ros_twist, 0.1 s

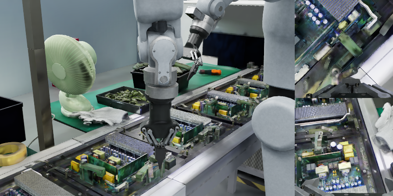R 396 17 158, 10 56 -82, 98 -18 1, 102. L 188 379 41, 0 0 -100, -70 -71 0, 0. Camera -253 948 449, 61 -73 -31, -76 -64 0

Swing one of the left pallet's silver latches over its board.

right_twist: {linear: {x: 0.000, y: 0.000, z: 0.000}, angular: {x: 0.00, y: 0.00, z: 0.00}}
right_gripper: {position: 0.102}
left_twist: {linear: {x: 0.034, y: -0.016, z: -0.003}, angular: {x: 0.00, y: 0.00, z: 0.00}}
left_gripper: {position: 0.000}
